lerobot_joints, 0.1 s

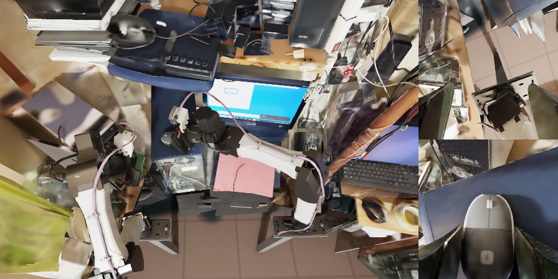R joints 56 105 92 -8 -16 -6, 270 171 273, 28 90 -34, 96 -30 0, 55. L joints 17 52 82 -90 21 34, 140 306 288, 54 -21 -82, -38 -93 -1, 83. Camera -169 40 1002, 51 0 -86, -2 -100 -1
{"right_j1.pos": 56.3, "right_j2.pos": 104.7, "right_j3.pos": 91.7, "right_j4.pos": -7.6, "right_j5.pos": -15.6, "right_j6.pos": -5.6, "right_grip.pos": 63, "left_j1.pos": 17.0, "left_j2.pos": 52.3, "left_j3.pos": 81.7, "left_j4.pos": -90.4, "left_j5.pos": 21.1, "left_j6.pos": 33.6, "left_grip.pos": 95}

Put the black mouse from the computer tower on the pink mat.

{"right_j1.pos": 56.1, "right_j2.pos": 100.5, "right_j3.pos": 90.8, "right_j4.pos": -9.0, "right_j5.pos": -15.8, "right_j6.pos": -5.7, "right_grip.pos": 16, "left_j1.pos": 17.0, "left_j2.pos": 52.3, "left_j3.pos": 81.7, "left_j4.pos": -90.4, "left_j5.pos": 21.1, "left_j6.pos": 33.6, "left_grip.pos": 96}
